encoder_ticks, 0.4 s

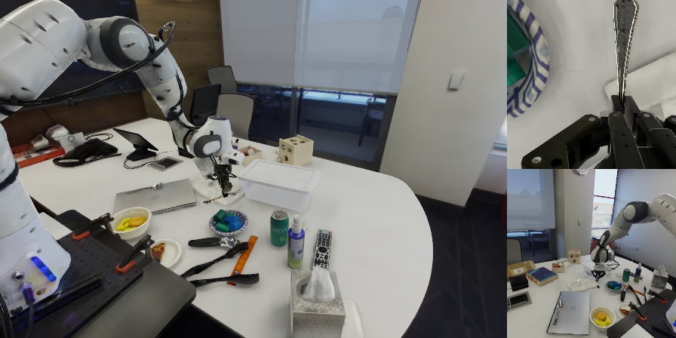R joints 0 55 -3 -101 14 159 16, 633 -33 64, 4 5 -100, 52 85 7, 10. Camera -61 -624 649, 75 48 -46, 52 -85 -2
2046,2677,2017,900,2206,3855,2230,10

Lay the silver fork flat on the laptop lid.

2130,2615,2008,791,2215,3898,2314,0
